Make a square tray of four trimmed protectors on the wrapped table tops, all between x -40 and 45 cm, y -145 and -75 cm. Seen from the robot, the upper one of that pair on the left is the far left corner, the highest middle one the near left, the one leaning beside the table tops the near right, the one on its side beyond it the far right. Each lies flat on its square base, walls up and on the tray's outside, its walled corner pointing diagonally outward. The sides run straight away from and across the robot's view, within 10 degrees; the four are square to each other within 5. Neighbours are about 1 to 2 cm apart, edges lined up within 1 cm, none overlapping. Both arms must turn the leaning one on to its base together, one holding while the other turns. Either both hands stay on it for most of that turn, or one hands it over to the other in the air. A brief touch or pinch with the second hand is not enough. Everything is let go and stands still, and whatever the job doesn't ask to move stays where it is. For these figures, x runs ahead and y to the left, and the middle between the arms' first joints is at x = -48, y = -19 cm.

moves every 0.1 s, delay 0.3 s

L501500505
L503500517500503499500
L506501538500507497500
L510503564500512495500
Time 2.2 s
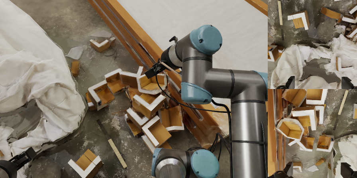C559 R522662369468588536424499435087 L412658278471587540422502438087

L517507590501517493500
L524513616501522491500
L534521638502526489500
L529518612501521491500
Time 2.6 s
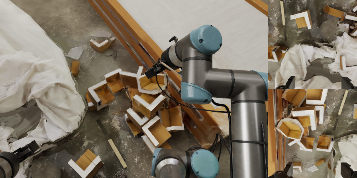C559 R522662369468588536424499435087 L414659286474588541419504442087

L538527625502523490500
L548538637502526489500
L541533611502521491500
L554546626502525490500
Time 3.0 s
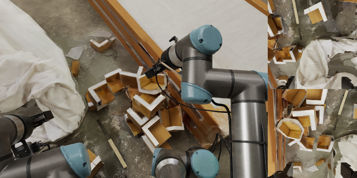C559 R522662369468588536424499435087 L421663317491589546409512459087

L542536592502518493500
L556551609502522491500
L544540582502517493500
L560558599502522490500
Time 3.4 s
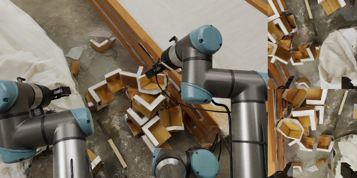C559 R522662369468588536424499435087 L431672347508588547405520478087

L576576610503526488500
L565565590502521490500
L579581596503524489500
L559562568502518492500
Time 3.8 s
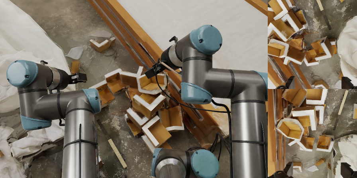C559 R522662369468588536424499435087 L442682366520586546404526492087

L572577572503521490500
L583591572503523489500
L569575557503518491500
L577586554503520490500
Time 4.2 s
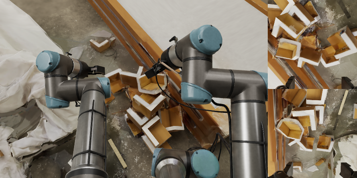C559 R522662369468588536424499435087 L459699389535583543407534510087

L578590547503520490500
L562572535503516492500
L563574530503516492500
L558570523502514492500
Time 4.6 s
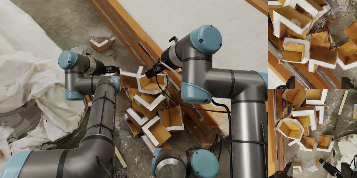C559 R522662369468588536424499435087 L479721405550578537414542528087

L553565518502513493500
L543553513502510494500
L529536508501507496500
L517522505501504498500
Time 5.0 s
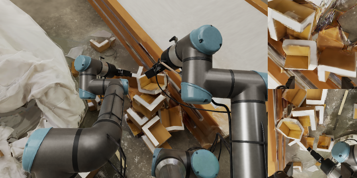C559 R522662369468588536424499435087 L492737412559574532420547539087

L509512502
L505506501
L502503501
L501502501
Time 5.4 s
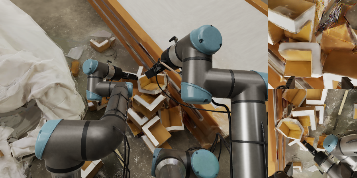C559 R522662369468588536424499435087 L500747414564571528425549545087

L501501501
hold
hold
hold
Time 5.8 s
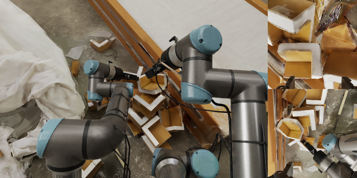C559 R522662369468588536424499435087 L501748414564571528425549545087

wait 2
L502505498500500500468
L505510496500500499468
L507514495500500499468
L509518494
L510520495499500500482
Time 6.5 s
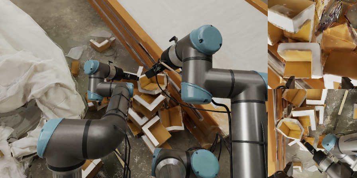C559 R522662369468588536424499435087 L501748415564571528426549545087

L511521495
L510519496
L511519498
L512518500
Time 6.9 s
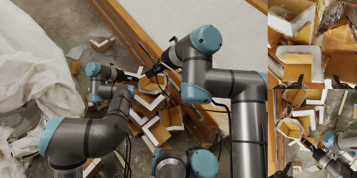C559 R522662369468588536424499435087 L503752413565571528426550545055

L513519502
L512517503
L513516504
L514516505
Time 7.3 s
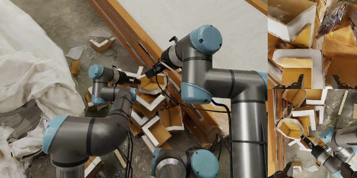C559 R522662369468588536424499435087 L506756413564571528426550545055

L515517506
L512514505
L510512504
L509510504
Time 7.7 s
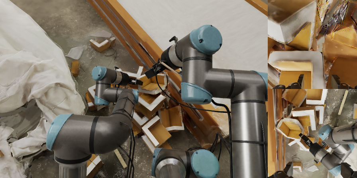C559 R522662369468588536424499435087 L509760414564571528426550545055

L508509504
L508509504
L506507503500499499460
L504505502500499499460
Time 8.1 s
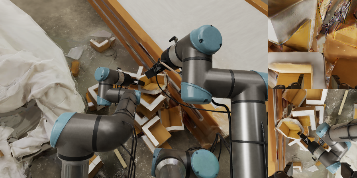C559 R522662369468588536424499435087 L512763415564571528426550545055

L502503501500499499460
hold
L500501500500500500460
L500501500500500500473
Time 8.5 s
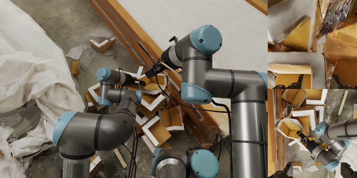C559 R522662369468588536424499435087 L513765416565571528426550545042

L500500499500500500479
L500500499500500500479
L500500500500500500479
hold
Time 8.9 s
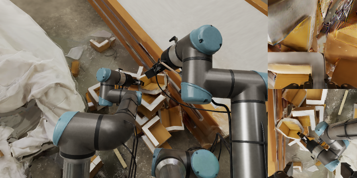C559 R522662369468588536424499435087 L513765416565571529426550544020

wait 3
L499493499
L497486498
L495473496
L492461494
L487451488501502500490
L482444482501504500490
L476437473501507500490
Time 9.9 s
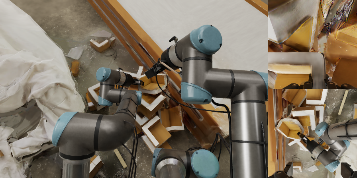C559 R522662369468588536424499435087 L513763415565571528426550544020

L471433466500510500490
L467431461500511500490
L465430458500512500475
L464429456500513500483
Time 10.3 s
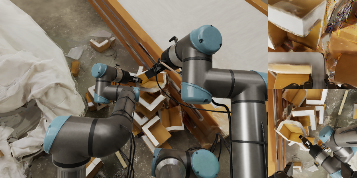C559 R522662369468588536424499435087 L509751411566571526427550547022

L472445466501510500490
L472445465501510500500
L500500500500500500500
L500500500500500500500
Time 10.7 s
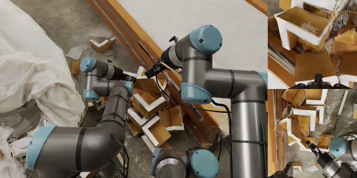C559 R522662369468588536424499435087 L501734402568571520432550553000

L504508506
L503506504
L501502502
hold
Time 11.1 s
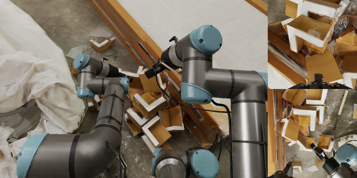C559 R522662369468588536424499435087 L498728398568571517434550556000

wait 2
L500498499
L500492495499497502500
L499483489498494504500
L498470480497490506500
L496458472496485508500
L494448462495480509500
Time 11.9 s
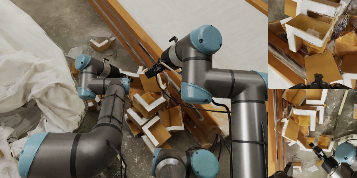C559 R522662369468588536424499435087 L499729398568572518433550555000

L490440453495475510500
L486434445496471510500
L482431437497467510500
L477430431499463508500
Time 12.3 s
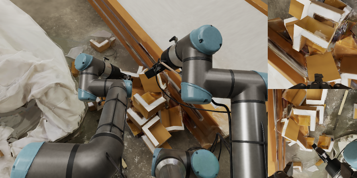C559 R522662369468588536424499435087 L498721393561576522425547545000

L472431425501460506500
L467435421503458504500
L463440419505457502500
L460446419507457499500
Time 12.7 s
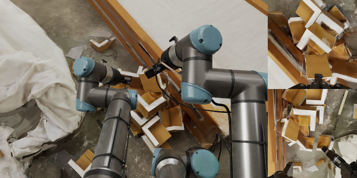C559 R522662369468588536424499435087 L494702377545582536411541519000

L457453421509458497500
L457461425510460494500
L457468431511463493500
L460475438510467492500
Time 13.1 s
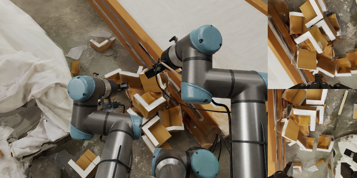C559 R522662369468588536424499435087 L486690360530581550408539491000

L464481447510471492500
L470487457508477493500
L478491469506483495500
L486495480504489496500
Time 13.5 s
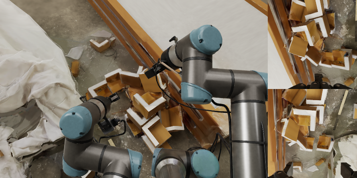C559 R522662369468588536424499435087 L477681343515575564417545467000

L492497488503494498500
L496499493502497499500
L498500496
L499500498
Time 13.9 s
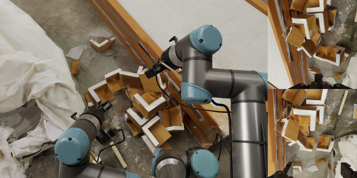C559 R522662369468588536424499435087 L471678334507571570426551457000

hold
hold
hold
hold
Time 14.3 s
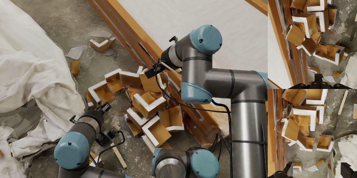C559 R522662369468588536424499435087 L470678334507570571426552456000

hold
R500500502
R502501507497499499500
R503503515495498498500
R506506525491497496500
R507510536487496494500
R508516547483494493500
R509523557480493491500
R509532566477491490500
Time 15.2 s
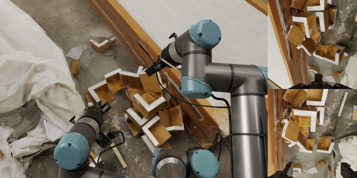C559 R522663372469589533425498434087 L470678334507570571426552456000

R508542573475490488500
R506553578473488487500
R504565581472486487500
R501577582471485486500
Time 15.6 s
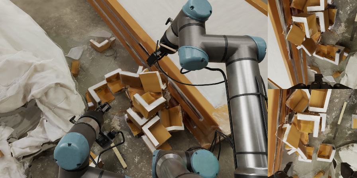C559 R525667385474595516428492431087 L470678334507570571426552456000

R499588580471484486500
R497598575471483486500
R495605568471483487500
R493609560472483488500
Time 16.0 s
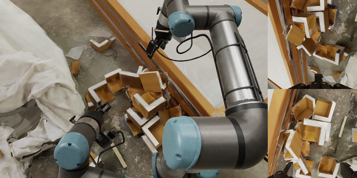C559 R526684406486598489435482426087 L470678334507570571426552456000

R492609551474483488500
R492606542476484489500
R492598533478485490500
R493587525481487492500
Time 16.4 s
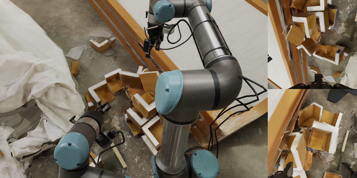C559 R525705421498594467442472423087 L470678334507570571426552456000

R494572517485490494500
R496554511489492496500
R497535506493495497500
R498521503496497498500
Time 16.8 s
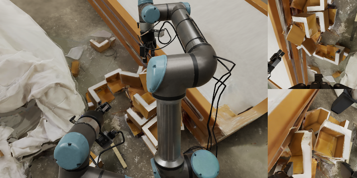C559 R523731430512585449450461423087 L470678334507570571426552456000

R499511502
R499505501
R499502501
R500501500
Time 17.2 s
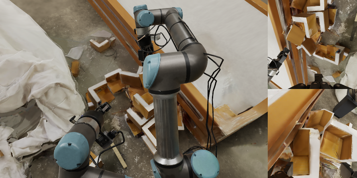C559 R522739432516582446452458423087 L470678334507570571426552456000

hold
hold
hold
hold
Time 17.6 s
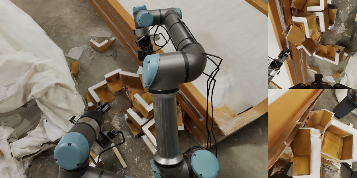C559 R522740432517582445452458423087 L470678334507570571426552456000

R503503496500500500469 L500500500500500500540
R507505492500500501469 L500500500500500500540
R507505491500500501469 L500500500500500500540
R510505489 L500500500500500500540
R512506487499500501482 L500500500500500500540
R513507485 L500500500500500500527
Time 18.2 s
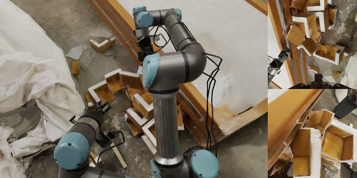C559 R522741431517582445452458423081 L470678334507570571426552456006

R511506488 L500500500500500500515
R510508488 L500500500500500500515
R509510488 L500500500500500500505
R509513487
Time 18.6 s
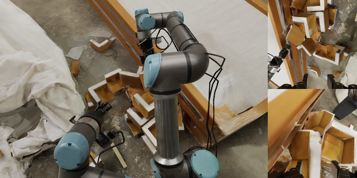C559 R525743428516582444452457423056 L470678334507570571426552456045

R508513488
R507514488
R506515487
R505517487
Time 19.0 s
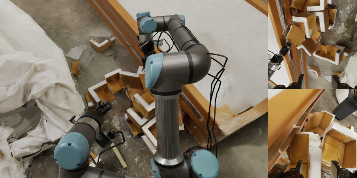C559 R527745425516581444453457423056 L470678334507570571426552456055

R505517487
R505516488
R504514489
R504512491
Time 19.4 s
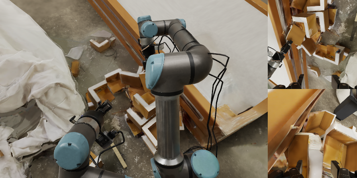C559 R528750422516581444453457423056 L470678334507570571426552456055

R504511492
R503508494500500500460
R502505496500500500460
R502502498500500500460
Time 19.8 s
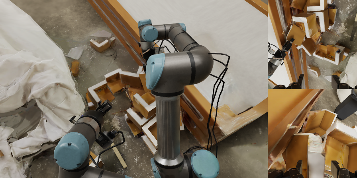C559 R529753419516581444453457423056 L470678334507570571426552456055

hold
R501499500500500500460
R501499500500500500471
R501499500500500500479
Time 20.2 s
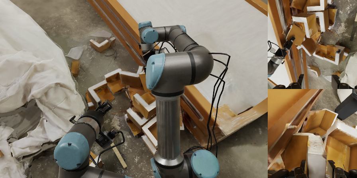C559 R529755418516581444453457423030 L470678334507570571426552456055

R500499500500500500479
R500499500500500500479
hold
hold
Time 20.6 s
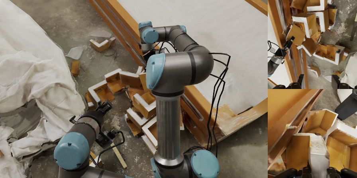C559 R530754418516581444453457423021 L470678334507570571426552456055

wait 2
R498497501502501500490
R496493502503502499490
R493488502506504498490
R491485502507506498490
R490484502507506498490
R489482503508507498490
R489481503508507497490
R489483503508506498490
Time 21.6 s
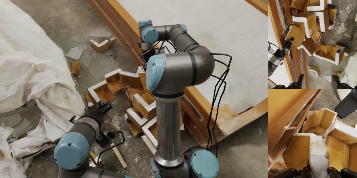C559 R529752419516583447450460423021 L470678334507570571426552456055

R489482502508507497490
R489481502508507497490
R490483502507507498490
R490481501507506498490
